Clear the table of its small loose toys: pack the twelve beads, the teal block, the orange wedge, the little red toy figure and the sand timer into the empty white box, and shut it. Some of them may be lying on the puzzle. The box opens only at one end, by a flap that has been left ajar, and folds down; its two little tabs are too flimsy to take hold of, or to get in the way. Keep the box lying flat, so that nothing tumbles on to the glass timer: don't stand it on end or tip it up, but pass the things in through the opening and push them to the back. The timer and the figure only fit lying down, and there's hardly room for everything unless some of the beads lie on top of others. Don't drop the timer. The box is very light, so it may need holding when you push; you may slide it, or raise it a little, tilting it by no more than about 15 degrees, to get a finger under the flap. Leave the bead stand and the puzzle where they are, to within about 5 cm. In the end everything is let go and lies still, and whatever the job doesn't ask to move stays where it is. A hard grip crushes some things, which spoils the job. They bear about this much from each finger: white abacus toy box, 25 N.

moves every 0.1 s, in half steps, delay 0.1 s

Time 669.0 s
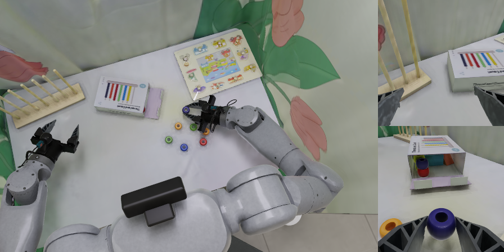C576 R494789343415543532536500593028e587726264 L402764319519547586598500479078e399713188

R380504566501508504490
R405506549500506503490
R431500535501504504490
R467502518
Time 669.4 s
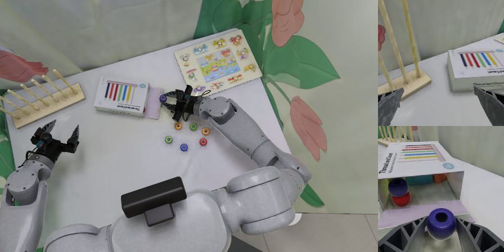C576 R476791353416541537540500592028e574734271 L402764319519547586598500479078e399713188

R486500506
hold
hold
hold
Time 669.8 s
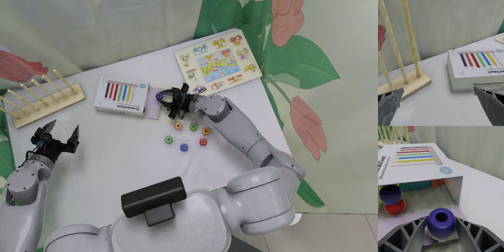C576 R474791354416540537541500591028e571735272 L402764319519547586598500479078e399713188

hold
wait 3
R486504506
R470506513
R455506517
